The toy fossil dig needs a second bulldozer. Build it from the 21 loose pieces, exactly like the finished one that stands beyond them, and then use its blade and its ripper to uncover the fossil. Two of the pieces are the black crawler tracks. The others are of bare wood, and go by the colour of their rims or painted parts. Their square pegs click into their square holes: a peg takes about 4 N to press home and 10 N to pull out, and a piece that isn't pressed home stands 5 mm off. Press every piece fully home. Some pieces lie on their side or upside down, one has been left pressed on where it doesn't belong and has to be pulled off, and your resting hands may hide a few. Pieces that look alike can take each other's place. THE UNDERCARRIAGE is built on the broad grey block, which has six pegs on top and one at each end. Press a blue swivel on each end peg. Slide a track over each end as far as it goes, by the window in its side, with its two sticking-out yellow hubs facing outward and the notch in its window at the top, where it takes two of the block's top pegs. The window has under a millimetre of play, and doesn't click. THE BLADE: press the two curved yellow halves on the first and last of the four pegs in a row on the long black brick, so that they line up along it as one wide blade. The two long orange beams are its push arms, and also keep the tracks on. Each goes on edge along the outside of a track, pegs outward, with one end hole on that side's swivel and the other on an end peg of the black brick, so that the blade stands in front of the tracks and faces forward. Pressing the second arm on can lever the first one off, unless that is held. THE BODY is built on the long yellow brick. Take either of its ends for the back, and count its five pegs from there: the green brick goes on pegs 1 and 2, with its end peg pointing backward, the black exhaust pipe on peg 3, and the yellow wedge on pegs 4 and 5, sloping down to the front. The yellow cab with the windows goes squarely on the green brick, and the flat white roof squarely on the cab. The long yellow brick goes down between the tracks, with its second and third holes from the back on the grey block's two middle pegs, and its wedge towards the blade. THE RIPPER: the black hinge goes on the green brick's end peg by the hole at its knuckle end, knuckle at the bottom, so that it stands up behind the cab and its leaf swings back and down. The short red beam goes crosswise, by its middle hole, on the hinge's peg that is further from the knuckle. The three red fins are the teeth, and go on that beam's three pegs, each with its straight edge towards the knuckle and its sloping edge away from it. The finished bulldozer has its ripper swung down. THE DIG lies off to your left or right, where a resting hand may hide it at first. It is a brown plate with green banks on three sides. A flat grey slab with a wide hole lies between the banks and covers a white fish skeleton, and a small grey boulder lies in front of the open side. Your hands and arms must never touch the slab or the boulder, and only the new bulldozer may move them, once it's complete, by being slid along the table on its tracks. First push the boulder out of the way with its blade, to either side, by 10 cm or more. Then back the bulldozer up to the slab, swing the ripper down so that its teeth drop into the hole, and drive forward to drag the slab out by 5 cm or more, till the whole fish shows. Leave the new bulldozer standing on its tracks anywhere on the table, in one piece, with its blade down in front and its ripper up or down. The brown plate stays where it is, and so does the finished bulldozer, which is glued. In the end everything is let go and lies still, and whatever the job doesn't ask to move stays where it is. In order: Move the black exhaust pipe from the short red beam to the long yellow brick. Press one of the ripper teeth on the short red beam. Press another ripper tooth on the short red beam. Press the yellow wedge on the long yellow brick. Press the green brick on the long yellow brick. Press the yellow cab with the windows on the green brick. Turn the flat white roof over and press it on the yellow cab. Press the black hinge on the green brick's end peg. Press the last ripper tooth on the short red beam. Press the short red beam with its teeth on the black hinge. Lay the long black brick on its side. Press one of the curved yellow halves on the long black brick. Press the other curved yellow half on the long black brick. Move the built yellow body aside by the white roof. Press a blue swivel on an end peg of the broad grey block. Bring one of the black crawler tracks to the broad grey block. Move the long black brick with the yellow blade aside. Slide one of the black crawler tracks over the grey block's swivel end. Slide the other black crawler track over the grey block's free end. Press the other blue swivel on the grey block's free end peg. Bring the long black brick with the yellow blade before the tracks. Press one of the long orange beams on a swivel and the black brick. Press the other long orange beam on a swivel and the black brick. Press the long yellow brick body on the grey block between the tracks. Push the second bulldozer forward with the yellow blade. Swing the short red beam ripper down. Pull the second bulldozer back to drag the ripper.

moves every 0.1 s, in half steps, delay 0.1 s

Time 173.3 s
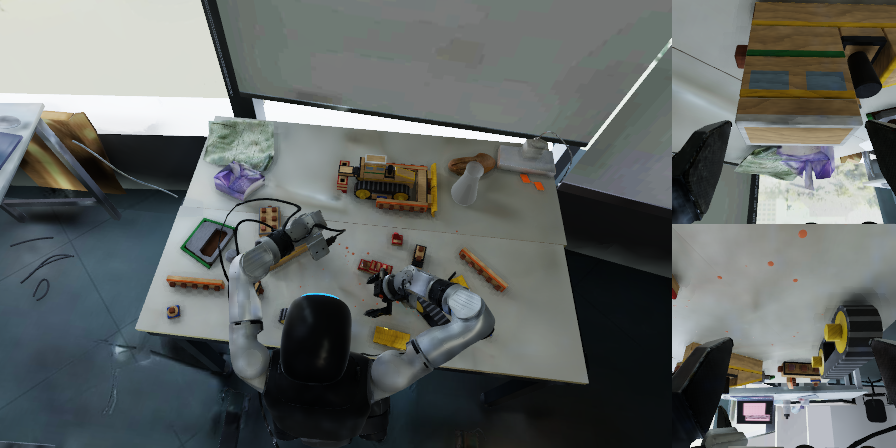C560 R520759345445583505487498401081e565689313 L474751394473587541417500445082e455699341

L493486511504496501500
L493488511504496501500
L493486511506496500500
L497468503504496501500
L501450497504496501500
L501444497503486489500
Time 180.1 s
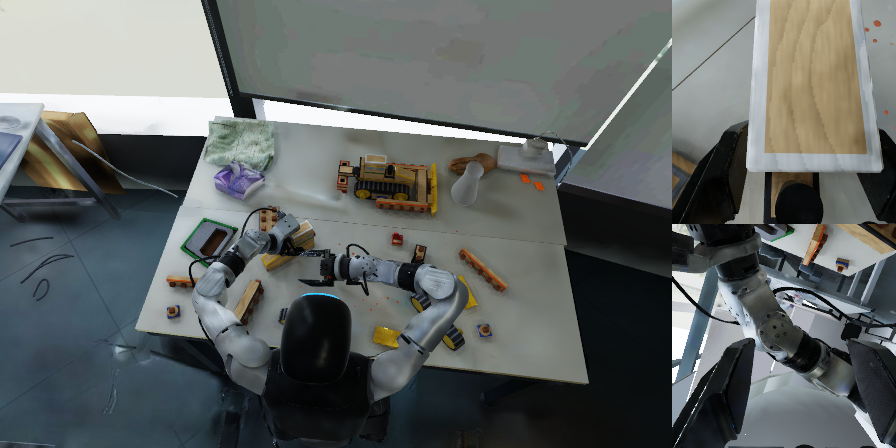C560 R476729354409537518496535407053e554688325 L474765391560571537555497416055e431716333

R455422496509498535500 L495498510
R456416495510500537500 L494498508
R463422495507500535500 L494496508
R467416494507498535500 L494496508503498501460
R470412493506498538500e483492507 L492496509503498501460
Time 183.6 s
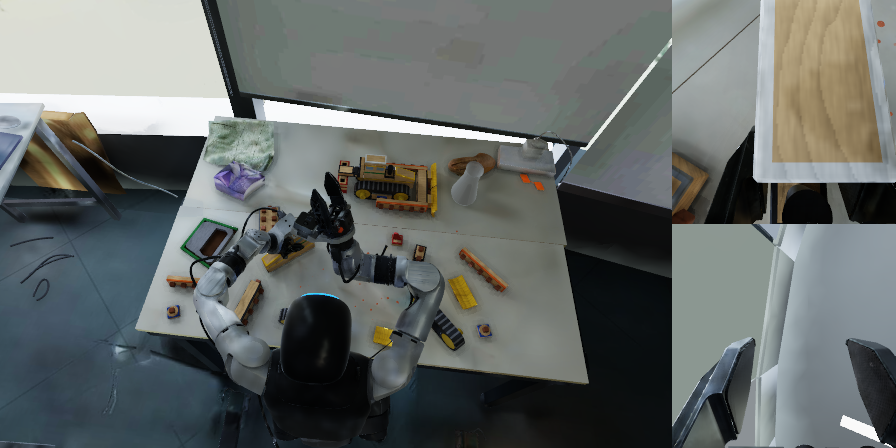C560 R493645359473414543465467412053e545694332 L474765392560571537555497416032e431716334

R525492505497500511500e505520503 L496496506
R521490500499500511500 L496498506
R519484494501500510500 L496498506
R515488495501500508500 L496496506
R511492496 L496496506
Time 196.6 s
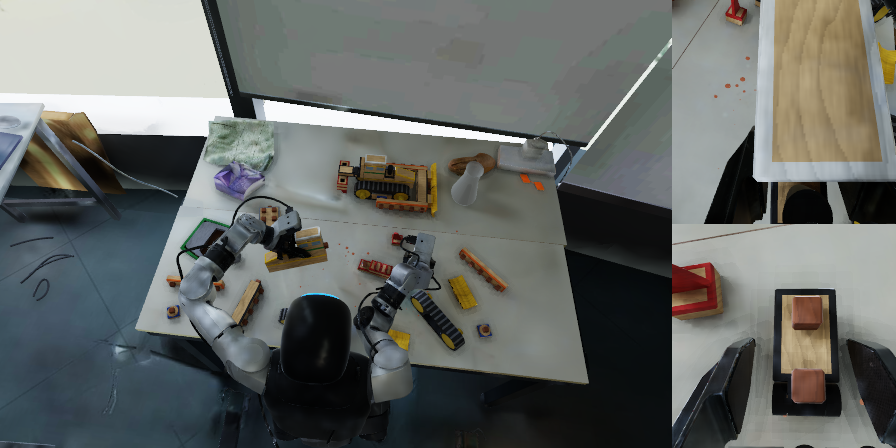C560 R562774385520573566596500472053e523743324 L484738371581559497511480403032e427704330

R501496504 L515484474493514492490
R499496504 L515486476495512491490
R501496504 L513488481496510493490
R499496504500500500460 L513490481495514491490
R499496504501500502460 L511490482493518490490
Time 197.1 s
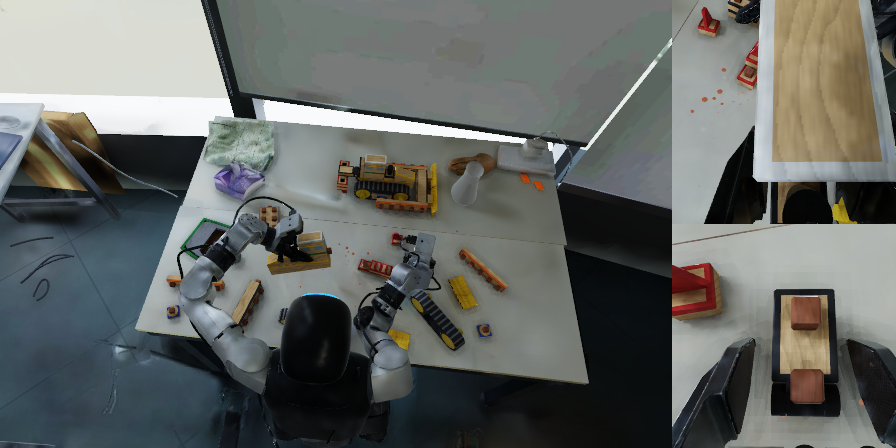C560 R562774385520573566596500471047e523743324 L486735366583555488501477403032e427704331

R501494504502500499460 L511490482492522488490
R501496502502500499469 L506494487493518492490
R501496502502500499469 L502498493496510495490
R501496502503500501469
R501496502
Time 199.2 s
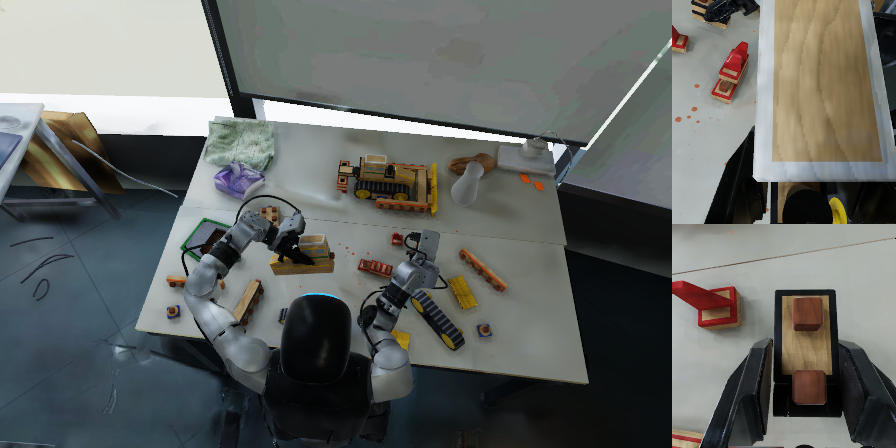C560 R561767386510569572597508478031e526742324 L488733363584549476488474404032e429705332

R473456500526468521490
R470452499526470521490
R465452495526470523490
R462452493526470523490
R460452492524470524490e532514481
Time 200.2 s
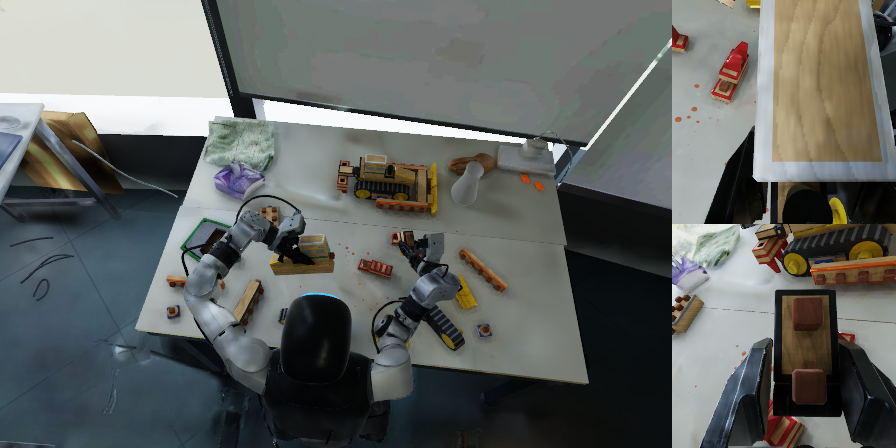C560 R546747384457532584587538531031e536746319 L488733363584549476488474404032e429705332

R444452489526470527490
R447452486525470526490
R447454486525470526490
R447456486525470526490
R448460487525470526490
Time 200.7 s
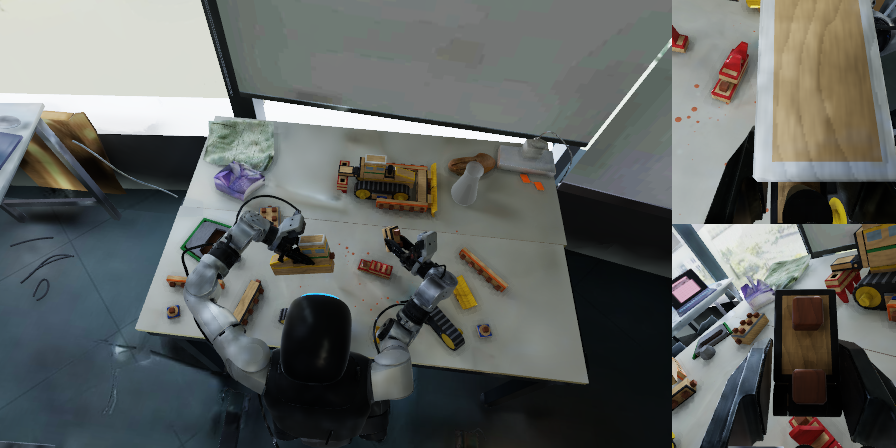C560 R534736381435508576570543556031e537747317 L488733363584549476488474404032e429705332

R448464487526470527490
R450466489526470527490
R452468488526470527490
R457470491525470526490
R458476493525472526490
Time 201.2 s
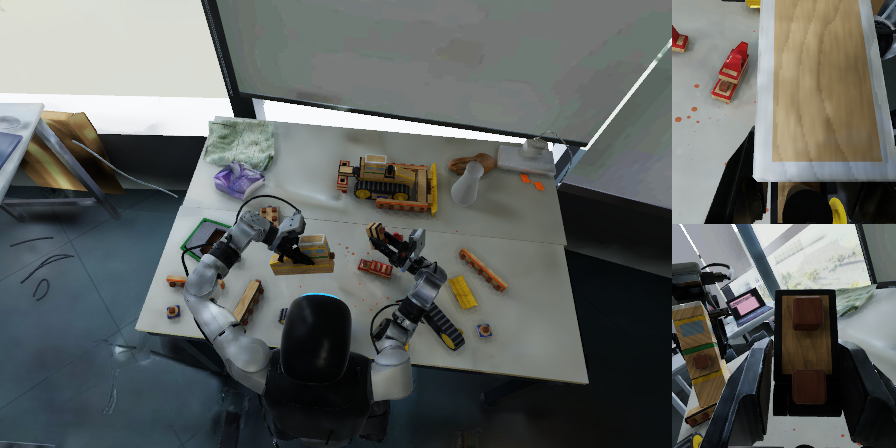C560 R523729379421482558548541578031e535748318 L488733363584549476488474404032e429705332

R471482495517480520490
R477486495516484518490
R480488496514484517490e509498501
R480490496514484517490
R487492498511488513490
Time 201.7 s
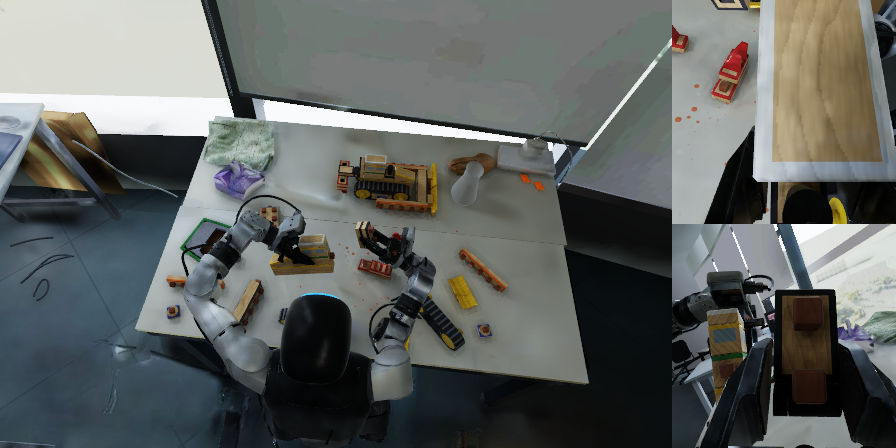C560 R516726378416466542530535589031e535747318 L488733363584549476488474404032e429705332

R489496499511488513490
R489496499513488515490
R489496499514486517490
R487494498512486517490
R496494499508492512490
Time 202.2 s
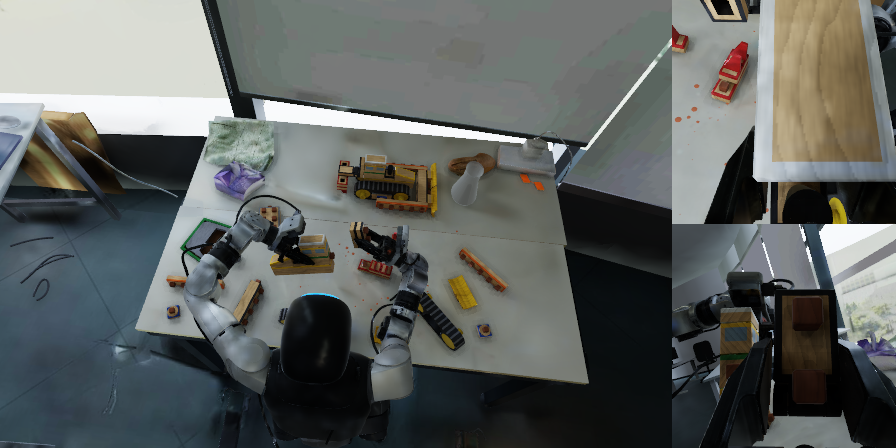C560 R512726377415457530518529594031e537746320 L488733363584549476488474404032e429705332

R500494500505498509490
R507494502502502508490
R509492503502502506490
R509492503
R509492503
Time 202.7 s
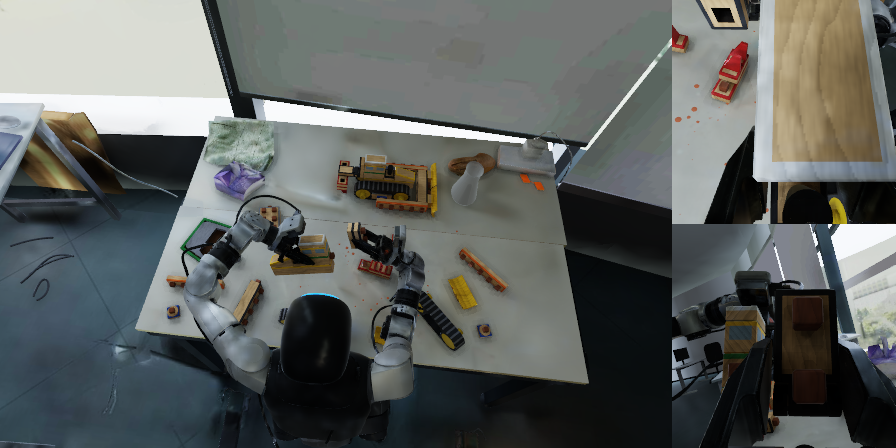C560 R511726377415454526514527595031e539744320 L488733363584549476488474404032e429705332

R509494503500504506490
R509494503500504506490
R509494503502504506490
R509494501
R509494503
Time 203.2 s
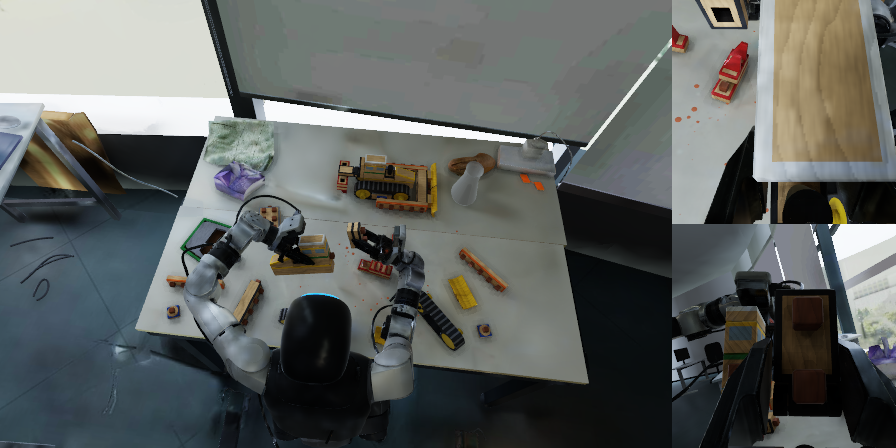C560 R510726377415454525514527595031e539744320 L488733363584549476488474404032e429705332

R509494501
R511494503
R509494503
R509494503
R509494503
R509494503
R509494501
R509494501
R509494501
R511494503
R511494503
R509496501
R507496502
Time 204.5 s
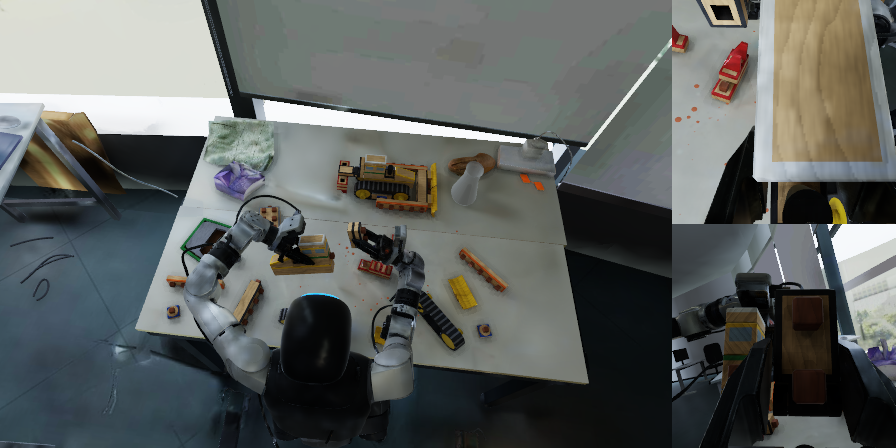C560 R511726377415453526514527595031e539744320 L488733363584549476488474404032e429705332

R507496502
R507496502
R507496502
R507496502
R504498501
R503498501
hold
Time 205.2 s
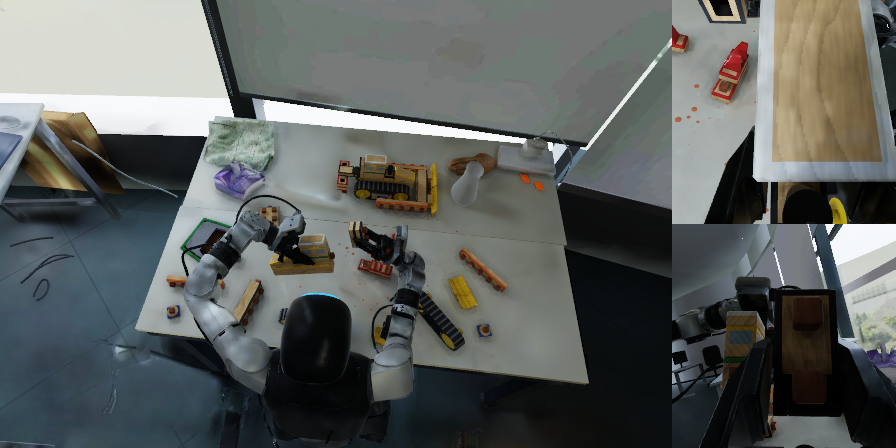C560 R511725377416452526514527595031e539745320 L488733363584549476488474404032e429705332

hold
R494492475499498498490
R489486453
R483478440504496494490
R485478459505496496490e515518468
R477486474e515510476
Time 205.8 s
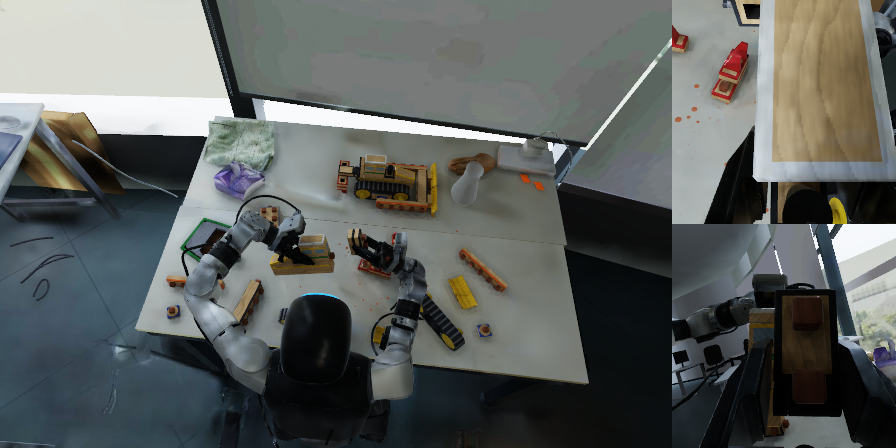C560 R510724371416453526514527595031e539749314 L488733363584549476488474404032e429705332

R470496480
R469496483
R476498485
R482498489
R482500489
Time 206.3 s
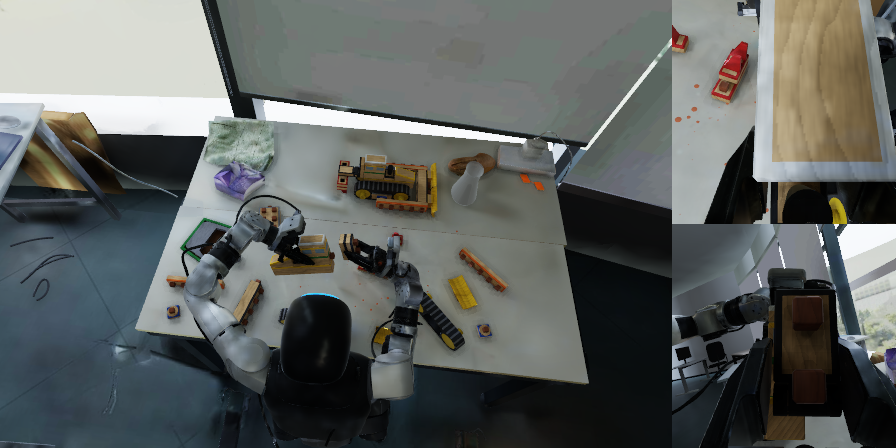C560 R505723367415453525513526596031e539751310 L488733363584549476488474404032e429705332

R484500490e507504489
R484502490e509504489
R487500492
R490500495
R495500497
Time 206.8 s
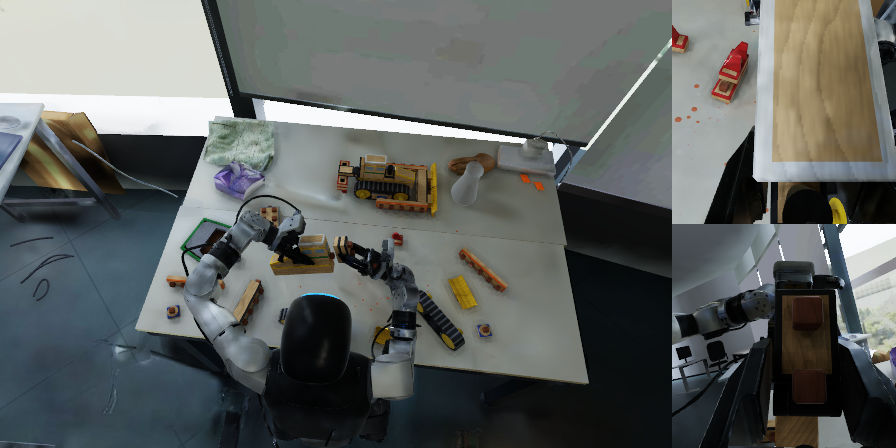C560 R502723365415454524513526596031e540752309 L488733363584549476488474404032e429705332

hold
hold
hold
hold
hold
hold
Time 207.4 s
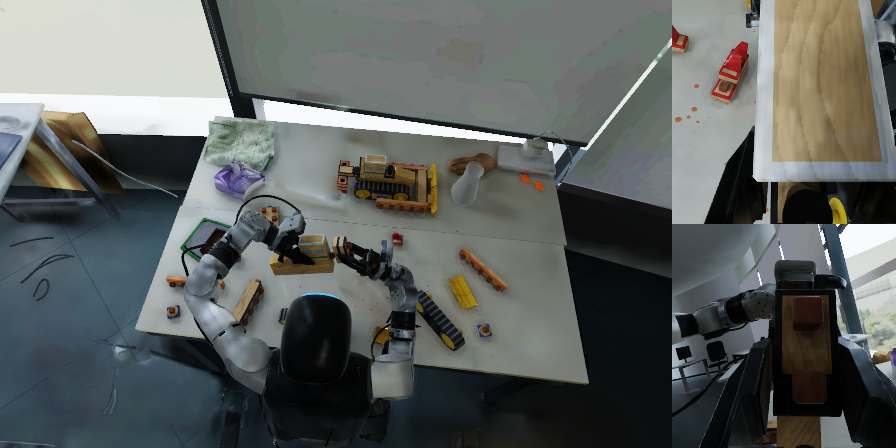C560 R501723365415454524513526596031e539753308 L488733363584549476488474404032e429705332

hold
R503504495504512507490
R505508488511524513490
R503506491511528515490
R501500497511528509490
R496500501508516504490
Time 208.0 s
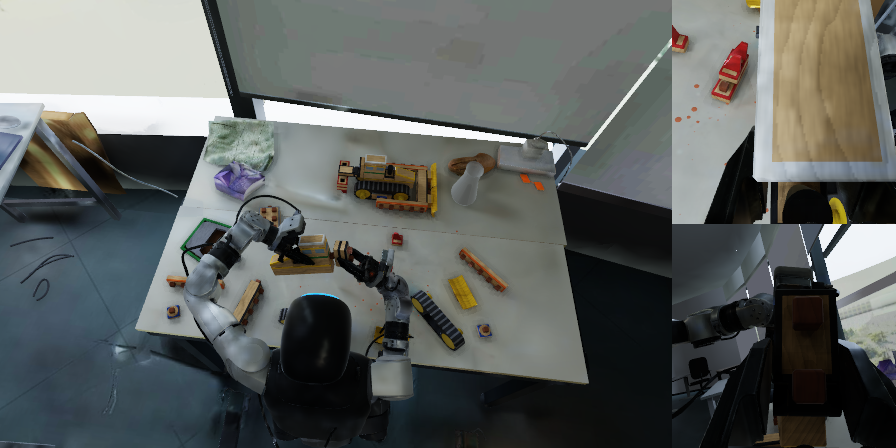C560 R502724363423446533523524594031e535756303 L488733363584549476488474404032e429705332

R492502501504508499490
R489506499 L502498499
R487508498 L504498499
R488504502 L504498499
R490500507 L504496499
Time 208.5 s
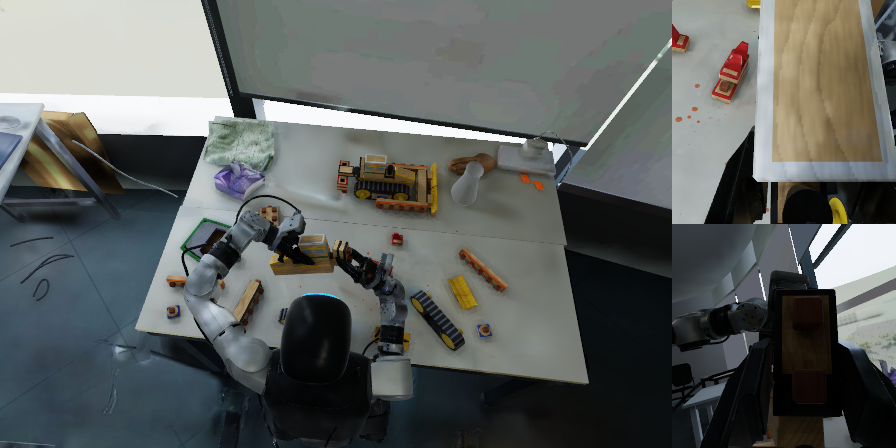C560 R501724364426444536528522593031e532756301 L488733363584549476488474404032e429705332

R493498511 L504496499
R494500513 L504496499
R492502509495486497490 L503494497
R490502507494472496490 L505494496
R487504504489468487490 L504496494
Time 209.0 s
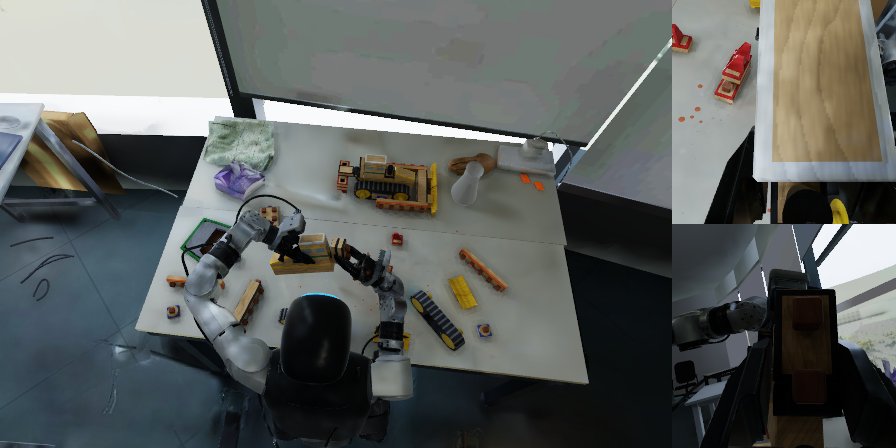C560 R500723365423445533524522594031e533756303 L488733364584549477489474404032e429705332

R486506502489472478490 L506496494
R488508495493486483490 L504496492
R491510492496496495490 L504496494
R494506494 L504494494
R495504497e507500496 L505494496
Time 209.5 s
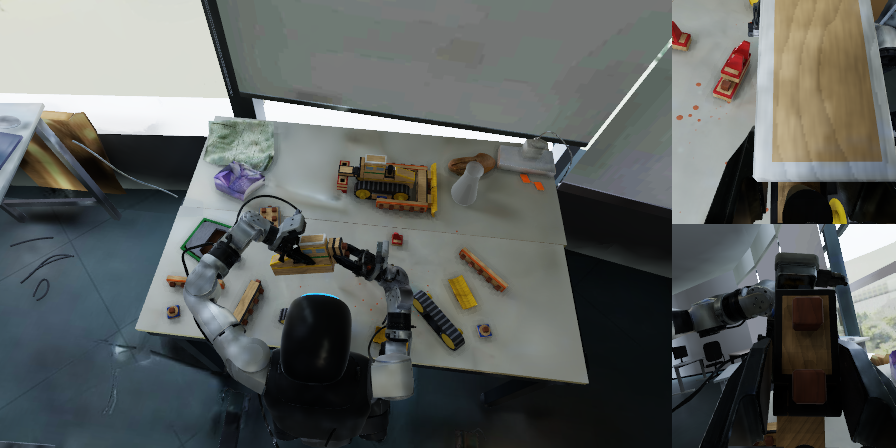C560 R499724365416453525515524596031e538753308 L488733363583550477489473404032e429705332

R495504497e510498499 L506492498
R495504497 L506492498
R495504497 L506492498
R496504499 L506492498
R496504499 L506492498
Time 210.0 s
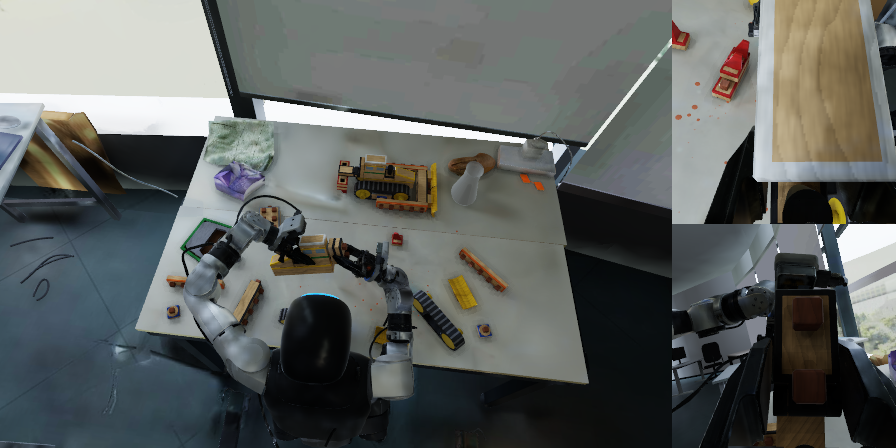C560 R499724365416452526515524596031e539753307 L488734363583550477489473404032e429705332

R496504499 L504492499
R496504499 L504492499
R496504499 L504492499
R496504499 L506492498
R496504499 L506492498
R495502497 L506492498
R496502499 L504496499501500497490
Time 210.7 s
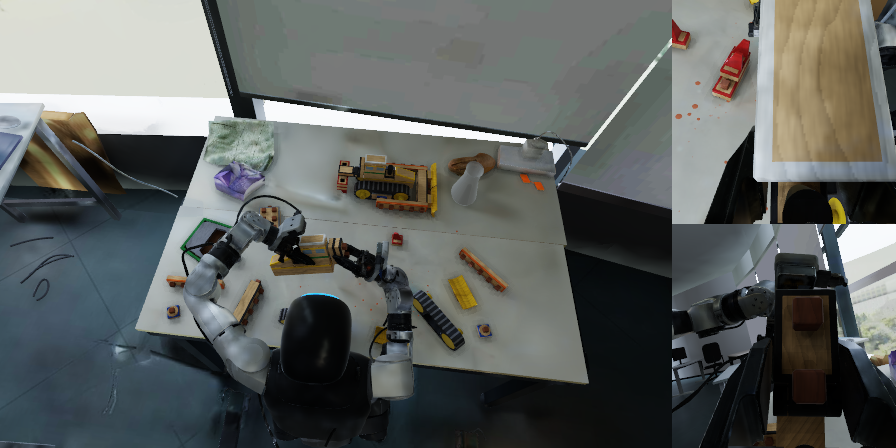C560 R499724365416452525515524596031e539753307 L488734363583550477490473404032e429705332

R496502501499502498490 L503500501500498500490
R489506499499500498490 L508494498501500496490
R485506499499498498490 L517488494502504493490
R482508495497494497490 L522480491503508491490
R479508494496492495490 L529474486503510489490
R476510491496494495490 L533470485504512486490
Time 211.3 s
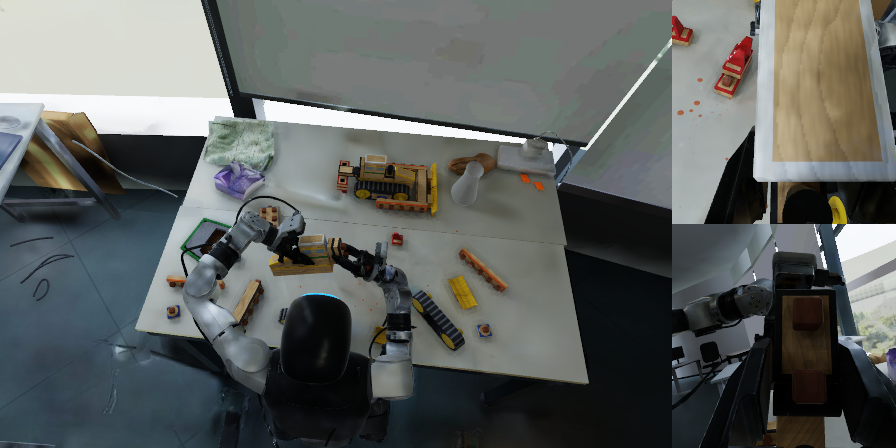C560 R498725366416453526516525596031e538753307 L487734364583551478491473404032e429705332

R474512490497494497490 L538466481503514484490
R474510490496492499490 L538466481503514484490
R474510490496486499490 L536466482503514484490
R481506493496490499490 L527476487503510489490
R486504494497494499490 L518482490501508491490
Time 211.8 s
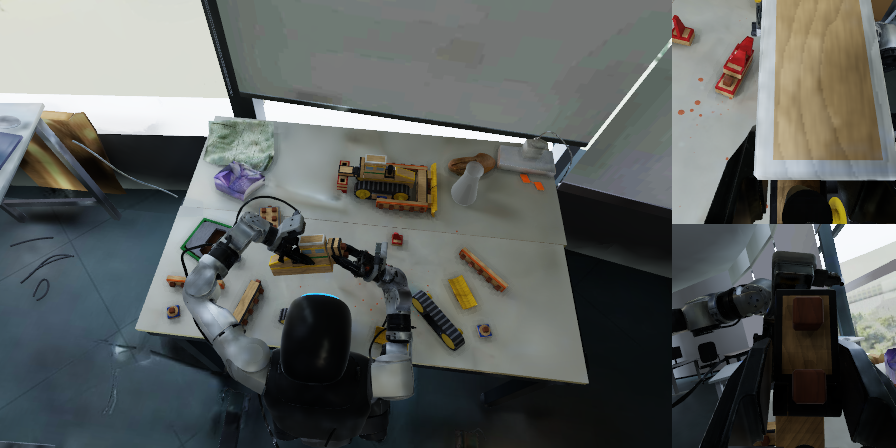C560 R498725366416453527517524596031e538753307 L487734364583551478492472404032e429705332

R487502494 L518482490501508491490
R492500494499498498490 L513488494502506493490
R494498496 L509492495503504495490
R499496498500500500490 L506494498501502497490
R502496499 L502498499500500500490
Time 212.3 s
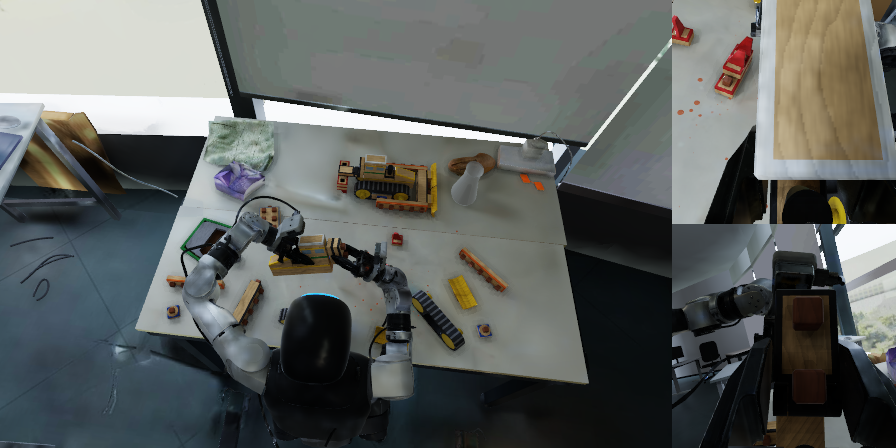C560 R498725365416453526516525596031e538753307 L487734364584550478492472404032e428705332

R502496499
R504494501503502501490 L499502503
R509492501 L495504504501498502490
R506492500 L495504504
R506492500 L497504503
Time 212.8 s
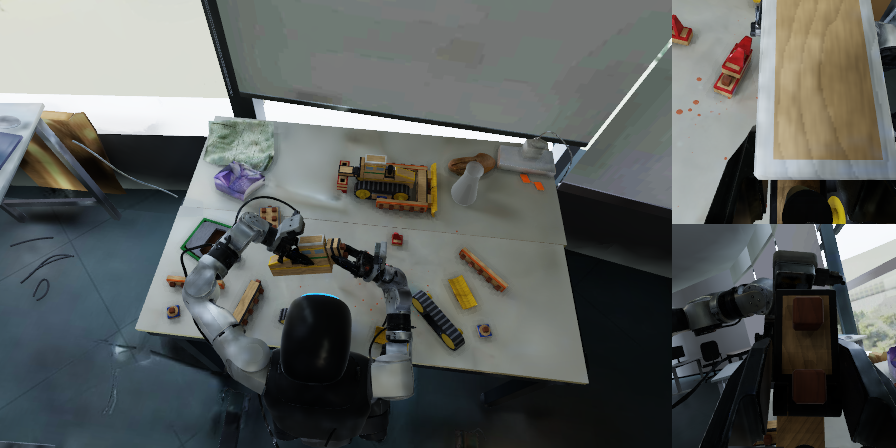C560 R498725365415454526516525596031e538753307 L487734364583550478491472404032e428705332

R506494500 L497504503
R506492500 L497504503
R506492500 L497504503
R506492500 L497504503
R507492502 L497504503
R506492500 L497504503
R504494501 L496504501
R504494501
R504494501
R504494501
R504492501
R504494501
R504494499
R504494499
R502494499
